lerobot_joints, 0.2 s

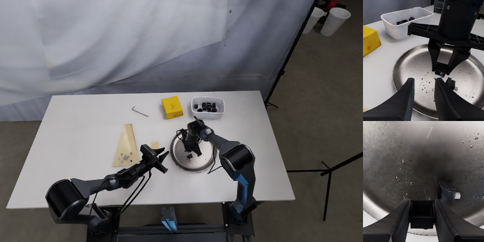R joints 36 110 -72 8 53 85, 316 -102 68, 2 13 -99, -86 -51 -9, 26. L joints -49 87 -25 1 -37 -1, 263 19 154, 64 -68 -36, -73 -69 1, 21. Camera -117 -44 1026, 53 -3 -85, -6 -100 0
{"right_j1.pos": 36.2, "right_j2.pos": 110.3, "right_j3.pos": -72.2, "right_j4.pos": 7.7, "right_j5.pos": 53.3, "right_j6.pos": 84.7, "right_grip.pos": 26, "left_j1.pos": -48.7, "left_j2.pos": 87.4, "left_j3.pos": -24.5, "left_j4.pos": 1.1, "left_j5.pos": -37.2, "left_j6.pos": -0.8, "left_grip.pos": 21}

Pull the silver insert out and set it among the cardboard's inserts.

{"right_j1.pos": 32.9, "right_j2.pos": 106.7, "right_j3.pos": -73.7, "right_j4.pos": 19.1, "right_j5.pos": 56.5, "right_j6.pos": 72.7, "right_grip.pos": 0, "left_j1.pos": -49.7, "left_j2.pos": 90.2, "left_j3.pos": -26.1, "left_j4.pos": 0.4, "left_j5.pos": -40.0, "left_j6.pos": -0.3, "left_grip.pos": 21}
